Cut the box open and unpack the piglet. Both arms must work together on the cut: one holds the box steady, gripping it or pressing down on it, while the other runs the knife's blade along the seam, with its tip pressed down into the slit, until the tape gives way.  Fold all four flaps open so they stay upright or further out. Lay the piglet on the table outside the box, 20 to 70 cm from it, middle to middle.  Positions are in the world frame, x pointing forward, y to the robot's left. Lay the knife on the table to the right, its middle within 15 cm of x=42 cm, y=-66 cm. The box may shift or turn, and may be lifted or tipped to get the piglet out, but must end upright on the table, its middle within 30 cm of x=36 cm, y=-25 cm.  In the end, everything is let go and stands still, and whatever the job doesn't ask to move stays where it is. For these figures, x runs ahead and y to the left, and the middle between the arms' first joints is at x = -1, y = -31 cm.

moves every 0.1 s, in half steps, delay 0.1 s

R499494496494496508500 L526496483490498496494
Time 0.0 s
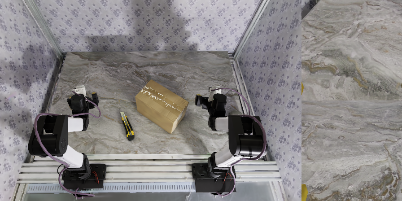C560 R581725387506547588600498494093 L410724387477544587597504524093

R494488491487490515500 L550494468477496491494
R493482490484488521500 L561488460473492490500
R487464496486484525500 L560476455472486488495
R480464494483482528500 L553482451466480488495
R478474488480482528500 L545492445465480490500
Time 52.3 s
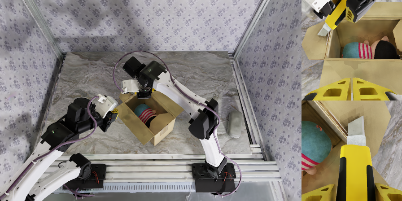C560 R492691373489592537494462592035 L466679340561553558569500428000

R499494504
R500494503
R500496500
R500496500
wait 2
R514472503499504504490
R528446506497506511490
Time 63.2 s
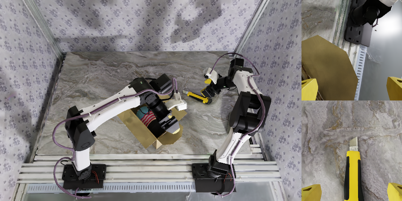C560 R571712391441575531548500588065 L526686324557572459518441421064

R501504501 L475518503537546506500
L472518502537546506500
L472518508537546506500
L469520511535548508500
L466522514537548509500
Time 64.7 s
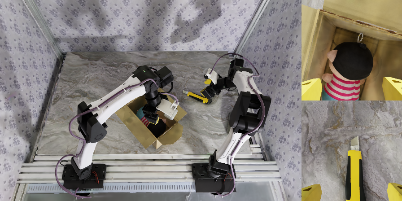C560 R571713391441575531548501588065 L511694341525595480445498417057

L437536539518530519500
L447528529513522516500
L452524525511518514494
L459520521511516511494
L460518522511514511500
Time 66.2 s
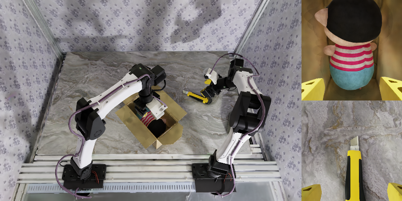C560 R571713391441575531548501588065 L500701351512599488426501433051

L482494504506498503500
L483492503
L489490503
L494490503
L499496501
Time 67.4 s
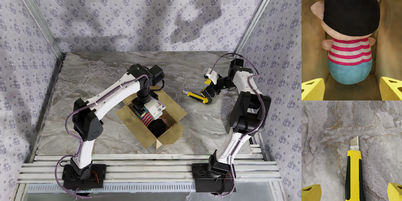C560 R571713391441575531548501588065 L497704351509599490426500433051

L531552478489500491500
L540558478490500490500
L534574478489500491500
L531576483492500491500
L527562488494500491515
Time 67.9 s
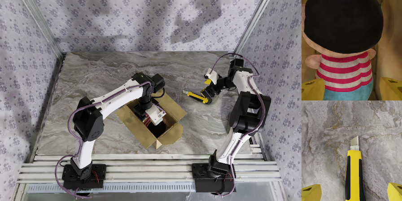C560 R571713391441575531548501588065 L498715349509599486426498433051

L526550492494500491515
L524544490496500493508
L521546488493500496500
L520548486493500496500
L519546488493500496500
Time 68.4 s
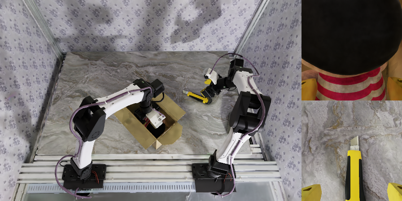C560 R571713391441575531548501588065 L499723349511599487426500433066

L519544488492500497500
L517536486490500498500
L516538485490502498500
L514542483490502498500
L514548483490502498500
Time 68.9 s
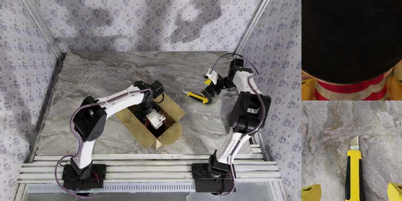C560 R571713391441575531548501588065 L500726350513599488426502433066

L513550482489502500500
L512550480487502501500
L512546480487502501500
L510542479487502501500
L510542479489502503500
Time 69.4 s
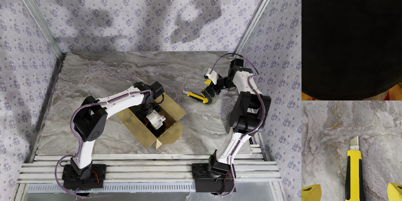C560 R571713391441575531548501588065 L500727350514598489426503433066

L509540480489502503500
L509540483489502503500
L507536485490502504500
L502530487491500506500
L502526490493500504500
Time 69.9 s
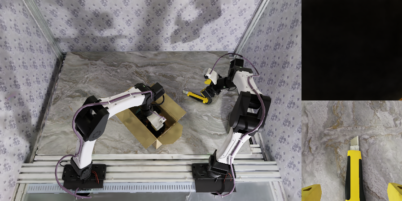C560 R571713391441575531548501588065 L501729349514598487426502433065

L502524490493500504500
L502522490494500503500
L502522490494500503500
L502520490494500503500
L502520490494500503500
L502520490494500503500
L502520490494500503500
L502520490494500503500
L502520490494500503500
L502520490494500503500
L502520490494500503500
L502520490494500503500
L502520490496500504500
L500520492496500504495
L500518492496500504495
L500518492494500503492
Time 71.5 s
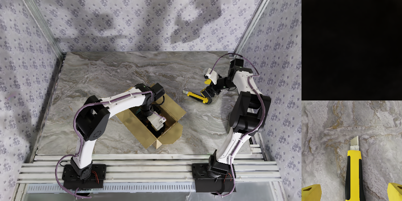C560 R571713391441575531548501588065 L501730349515598486425502433063

L499518490494500506492
L499518490494500506492
L499516490494500506492
L499516490494500506492
L497516489494500506492
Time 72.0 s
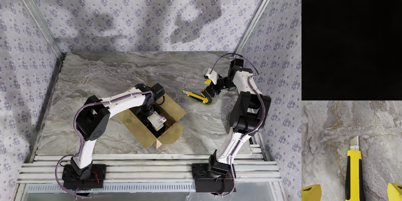C560 R571713391441575531548501588065 L502730349515598487425502433056

L497516489494500506492
L499516490494500503495
L499516490494500503506
L499496490494500506500
L499476490494500506500
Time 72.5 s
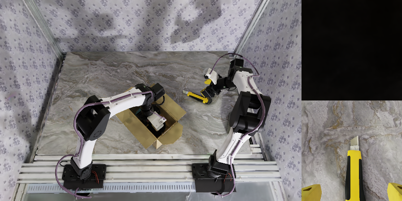C560 R571713391441575531548501588065 L502730349515598487425502433055

L499450490494500503500
L497424489494500503500
L499394490
L499370490
L496360487
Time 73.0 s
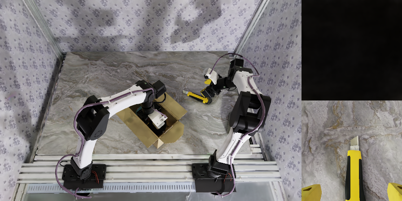C560 R571713391441575531548501588065 L503724349514598486425501434055

L486360480496500501500
L480358477501500496500
L478360474506500489500
L478354474512500480500
L480334477517500472500
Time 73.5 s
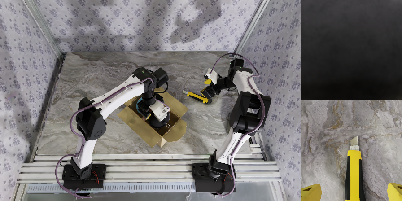C560 R571713391441575531548501588065 L505705351517598488425505434055

L482350479516500473500
L482382479513500479500
L480422477507500487500
L482444481503500492500
L483446483503500492500
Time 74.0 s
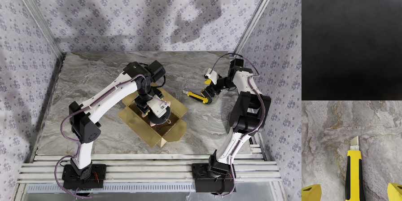C560 R571713391441575531548501588065 L504692350526597495426516434055

L483446483503500492500
L487448484503500492500
L493454490506500492500
L497472494503500494500
L499494499
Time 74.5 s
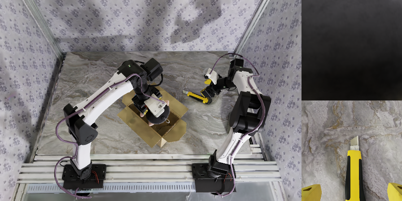C560 R571713391441575531548501588065 L503685348529596496427519435055

L501508504
L504510504
L504510504
L504510504
L504510504
L504510504
L504508504
L504508504
L504508504
L504506504
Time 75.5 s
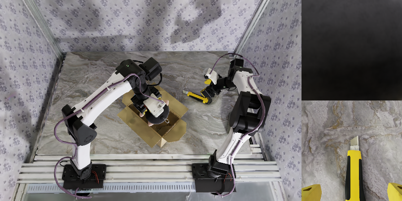C560 R571713391441575531548501588065 L502684347529596496427519435055

L503502503
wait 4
L470474512509500492500
L439452523516498485500
L411448529516494485500
L398446527517492486500
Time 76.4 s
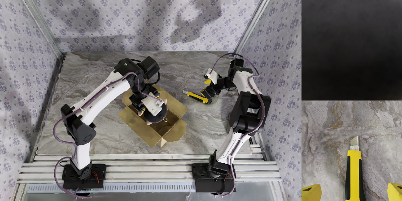C560 R571713391441575531548501588065 L498684350530595497428520433055

L406456519516494490500
L414478517513494496500
L414494517508492500500
L411498520507488502500
L436494512508494500500
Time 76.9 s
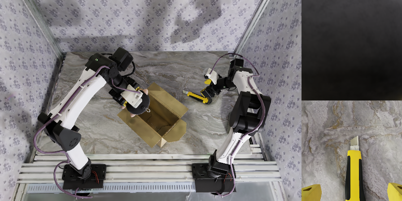C560 R571713391441575531548501588065 L479678356533594506436527428055

L435492511510494499500
L429492510510492502500
L411494517510488502500
L433494512510492502500
L433496509508492503500
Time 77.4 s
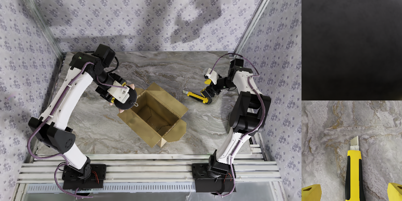C560 R571713391441575531548501588065 L465678361531594512443528423055

L431498509508492503500
L414500514508488503500
L431498509508490503500
L439512506504494504500
L441528505501494504500
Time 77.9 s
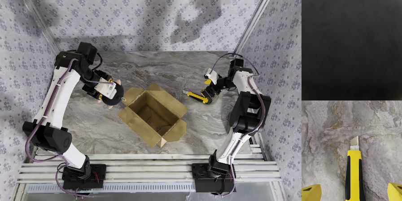C560 R571713391441575531548501588065 L451678365528594517451529418055

L432540508498492507500
L441556508496494507500
L458568505493498507500
L470576501490500507500
L476584501487500507500
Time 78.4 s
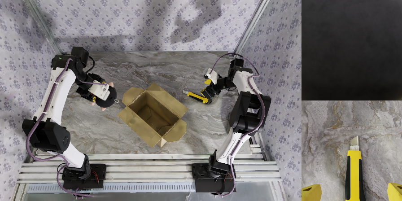C560 R571713391441575531548501588065 L442689366525596511455522413055

L479590504486500508500
L482594504483502508500
L482600501480502511500
L480600500480500511500
L479596498480500511500
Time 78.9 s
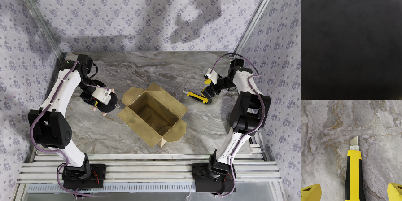C560 R571713391441575531548501588065 L441703368524597502455513412055

L476598495480500511500
L477600494483500511500
L476580490487500510500
L479570490490502510500
L480564491494502508500
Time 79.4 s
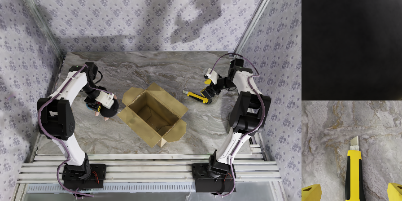C560 R571713391441575531548501588065 L440720369522597492455503411055

L482568487494502508500
L480574483493502507500
L482556484494502508534
L483536486496502507534
L483522486496502507520
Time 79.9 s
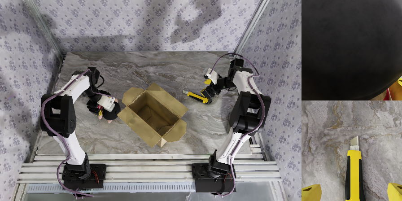C560 R571713391441575531548501588065 L440728370521597492455503411088

L482520481494502508500
L483520477491502508500
L482518476491502508500
L483516477491502508500
L486512483494500506500
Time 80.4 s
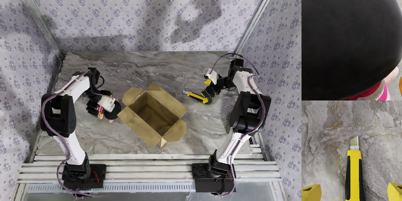C560 R571713391441575531548501588065 L439729369520598492455502411088

L489506489
L492504491
L494502491
L499500493
L499464493
